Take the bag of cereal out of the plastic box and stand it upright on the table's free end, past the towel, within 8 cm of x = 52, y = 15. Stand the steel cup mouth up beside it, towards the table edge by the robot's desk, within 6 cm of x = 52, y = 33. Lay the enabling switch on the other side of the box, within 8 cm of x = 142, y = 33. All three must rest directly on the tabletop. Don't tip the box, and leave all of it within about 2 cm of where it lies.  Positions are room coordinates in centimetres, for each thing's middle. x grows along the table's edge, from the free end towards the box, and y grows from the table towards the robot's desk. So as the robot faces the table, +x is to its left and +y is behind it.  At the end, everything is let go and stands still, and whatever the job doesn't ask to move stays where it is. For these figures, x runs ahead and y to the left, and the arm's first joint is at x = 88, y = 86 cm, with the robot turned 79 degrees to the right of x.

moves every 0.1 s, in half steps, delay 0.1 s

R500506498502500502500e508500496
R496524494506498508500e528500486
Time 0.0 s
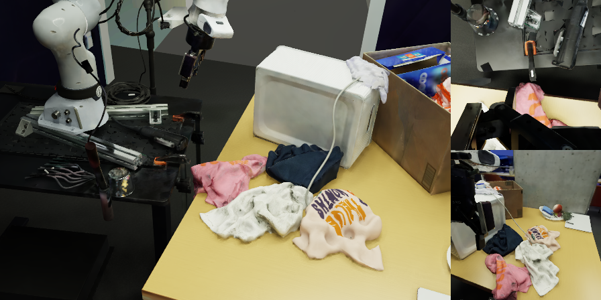C535 R475643538472596500521506598089e389530573

R492550488512494516500e560504475
R484580478518490526500e599510462
R477606464521488536500e637520452
R469626449523486544500e671536451
R457638435521486552500e697554455
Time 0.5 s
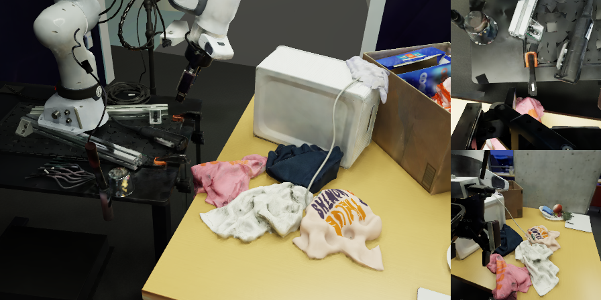C535 R471652537463593505518502598089e397530570

R441640421519484558500e709576468
R430630409513484560500e712594488
R424612397507484560500e702610506
R424588391501484558500e684618519
R432560391497484554500e660620529
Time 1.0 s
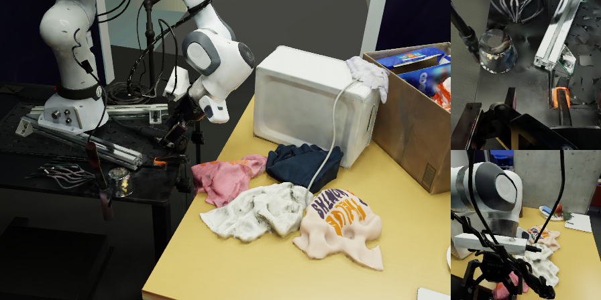C535 R456679522433574509510496599089e431543564

R444536399495484548500e631614534
R460516413495488540500e601598536
R477502438498490528500e572574529
R493494464498494518500e542546521
R502490484500498510500
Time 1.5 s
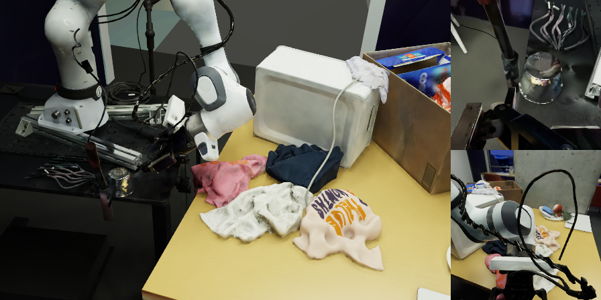C535 R445687507417556502502500600089e451559568

R506486496
R506484500
R504486500
R504486502
R504490502
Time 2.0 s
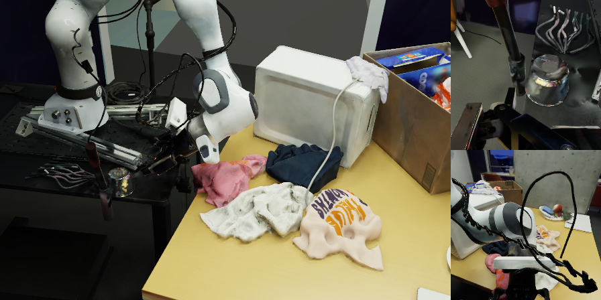C535 R445687504415553500501502600089e454561570

R504494502
hold
hold
hold
hold
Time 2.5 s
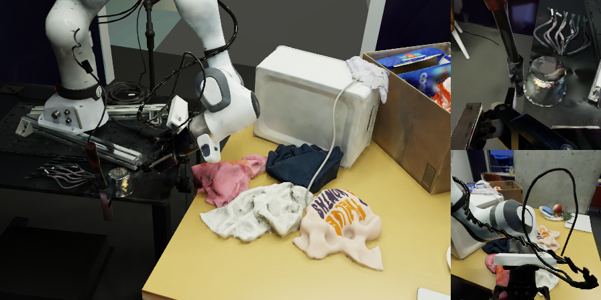C535 R445686505415553501501500600089e454561570

hold
hold
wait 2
R482520500502500512494
R464538501502500526494
R450558501501500540500
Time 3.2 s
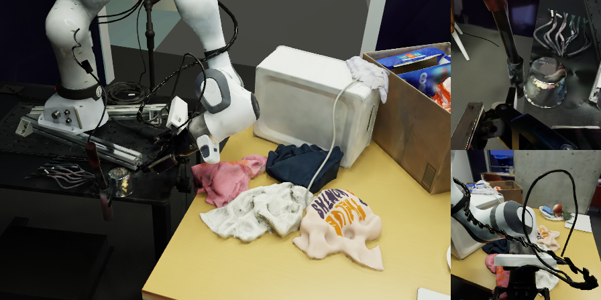C535 R444686505414551501501500600085e455564570

R444574499501500546500
R442574497501500544500
R446566493499500538500
R456550493500500528500
R466534495500502520500
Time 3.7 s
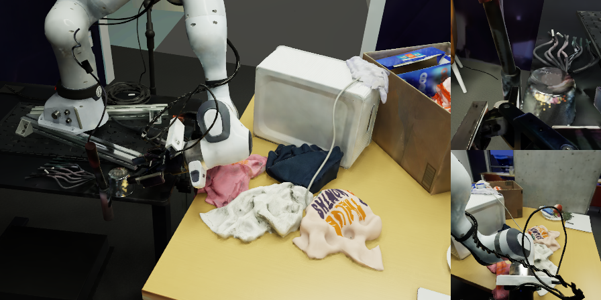C535 R433696505404528500500500600083e465580570

R472522500500502514500
R476514502500504510500
R484510502500504506500
R486510504
R486510504500502504500
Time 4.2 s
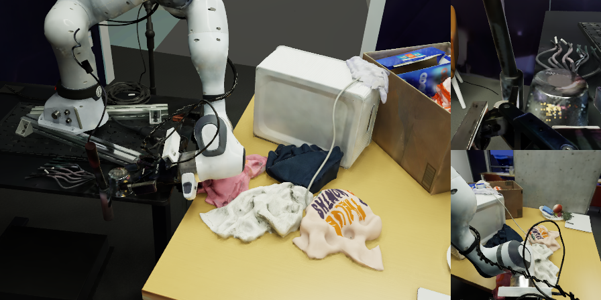C535 R428699505402519500500500600083e468589570

R482512504
R480512506502502506500
R478514506502502506500
R482512504
R488508502
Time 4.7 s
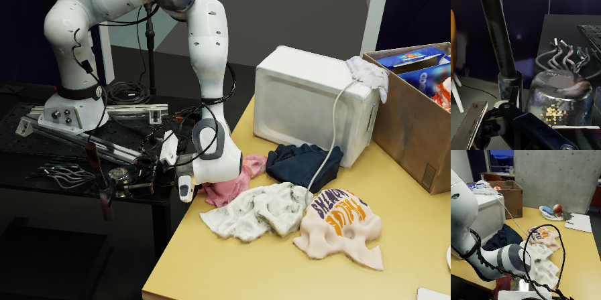C535 R425700505401516501501500600083e468591569

R494506502
R496504502
R498504502
R498504502
R498504502
hold
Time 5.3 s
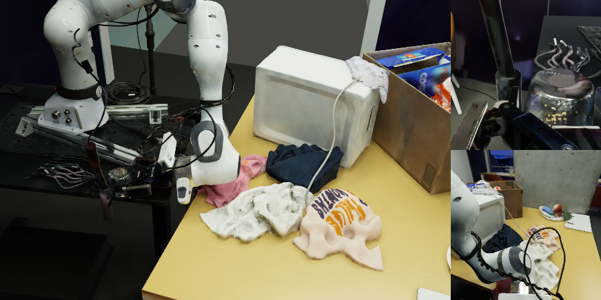C535 R424702505401516502501499600083e468592569

hold
R500496500
R502494502
R502496504
R502496504
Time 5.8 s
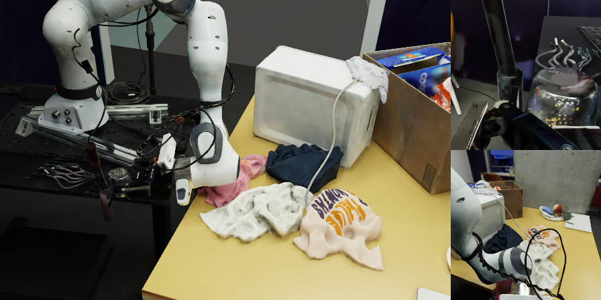C535 R424702505401515502501499600083e468592567

R500498502
hold
R496498502
R494500502
R494500502500500500460
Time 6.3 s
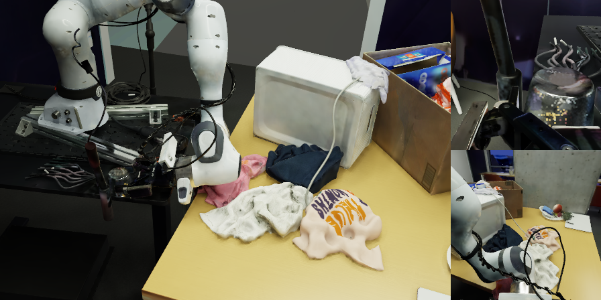C535 R424701505401516501501500600083e468591567

R496500500500500500460
R498500500500500500460
R500500500500500498460
R500500500500500498460
R500500500500500498460
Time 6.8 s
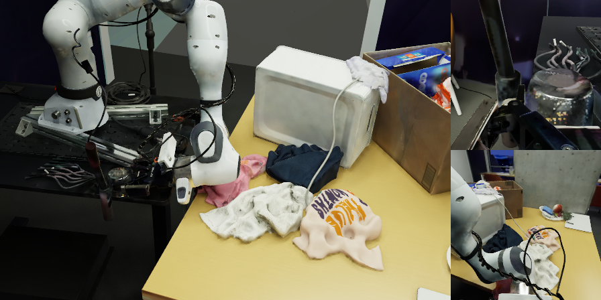C535 R424701505401515502502500600070e468591567

hold
hold
hold
R500504498
R500504498
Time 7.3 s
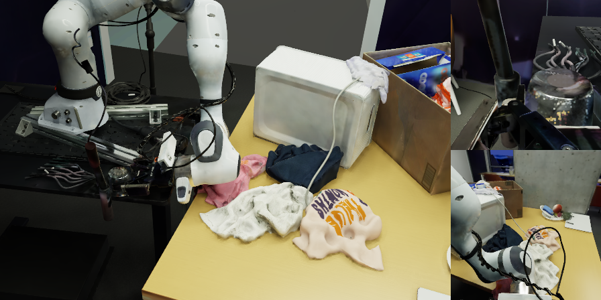C535 R424701505401515502502499600070e468591567

R500504498
hold
hold
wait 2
R510460498498500490490
R518418496500502480490
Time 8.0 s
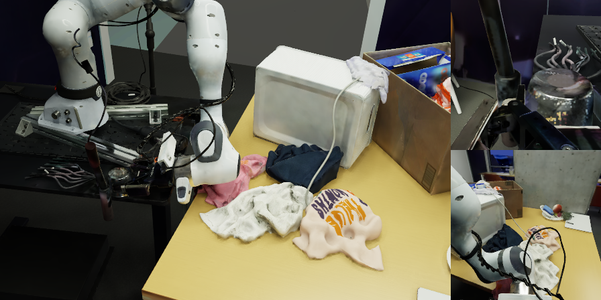C535 R424701505401516502502499600070e468591567

R532394491503510468490
R544382491509516458490
R548392491515522454490
R548404491519524452490
R548416495521526454490
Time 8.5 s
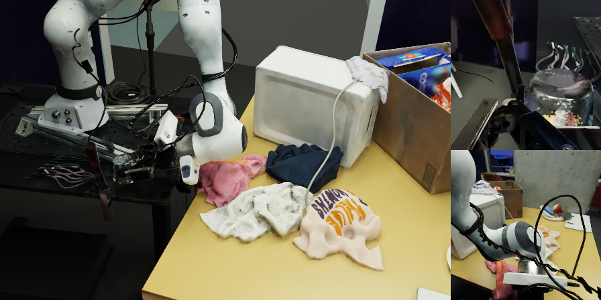C535 R431685501406534508508500600070e460572566

R548422497523528454490
R552422497523528456490
R556420495523528456490
R562418491523526456490
R566416489523524456490
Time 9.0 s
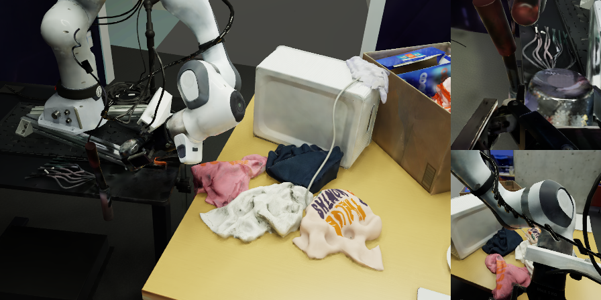C535 R438672498422557527524487596070e446556559

R568416487523524456490
R568416487523524456490
R568416485523524456490
R568416483521522454490
R568416483521520454490
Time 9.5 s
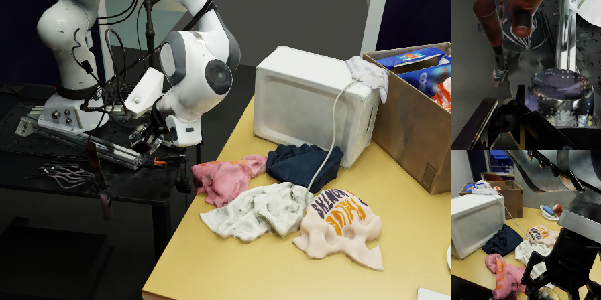C535 R448659494447572544535471589070e435548554

R568416483521520454490
R554438491517512468490
R538460497512504480490
R526480502508496490490
R524492508508494494490
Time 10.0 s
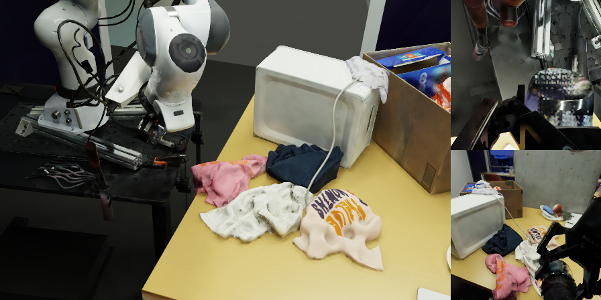C535 R455648490469578554539458582070e429545550

R522494508508494496490
R522494508508494496490
R518496502504494498490
R512500498
R506502496
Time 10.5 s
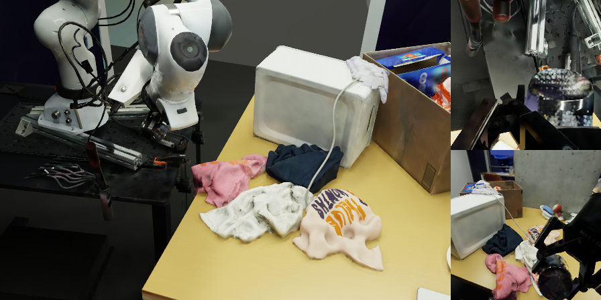C535 R457646492470577556536455582070e429545550

R500504496
R498502496
R496500498
R496498498
R496496500
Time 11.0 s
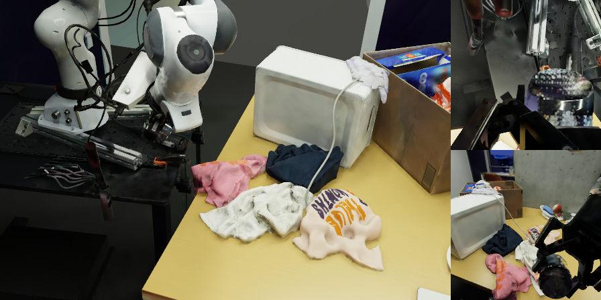C535 R458647491468577556535455582070e431546550

hold
hold
R502498504
R502498504
R502498504
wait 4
R500502502502500498490e498500498
R502512500504498494490e496500492
R506526496506498486490e494504484
R510542492510496476490e490506472
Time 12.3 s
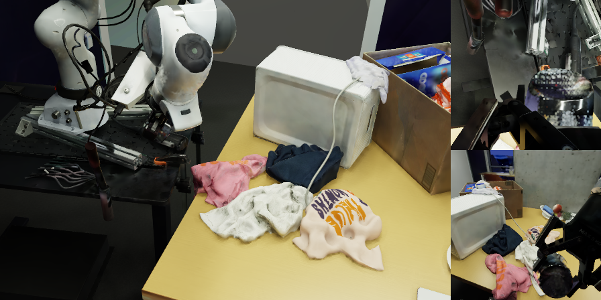C535 R458647491469577556534454582070e430546549

R514560486511496466490e485508460
R518576478511496458490e479510450
R524586474511496450490e473512442
R530588473509496442490e467514437
R535588467507496436490e459514433
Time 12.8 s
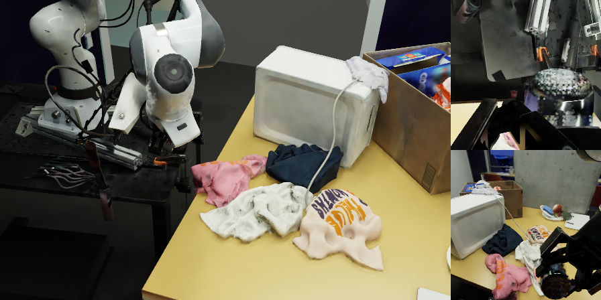C535 R462655490485577562520441578070e427547543

R539584463503498432490e453514433
R541576457499500428490e445514433
R543566451493502426490e437514435
R543554443487504424490e429512439
R541540435481506426490e423510445
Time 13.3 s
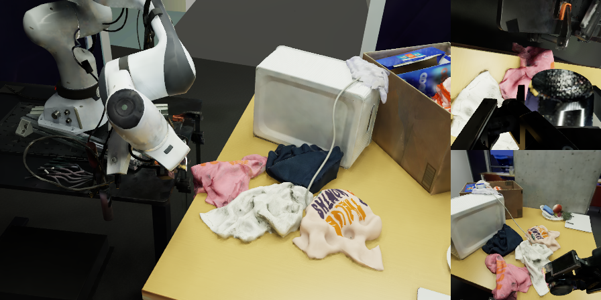C535 R469666483515576563495436577070e419549533

R537526429475510428490e419508451
R531512423471512431490e417506459
R523500418467514437490e415504467
R515492416465516443490e416504475
R507484416463516449490e418502481
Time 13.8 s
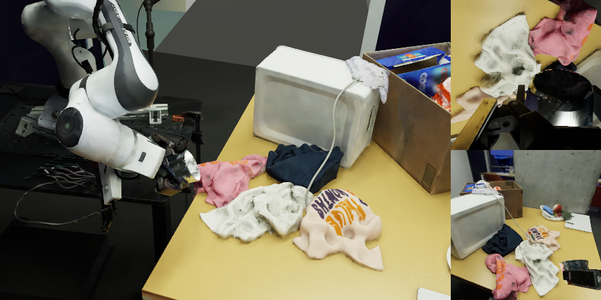C535 R477667468555568549473459587070e404550524

R499480420463518455490e424502487
R493480426465516463490e430502491
R489482434467516469490e438502495
R489484444472514476490e448502497
R491490456476512482490e458502497
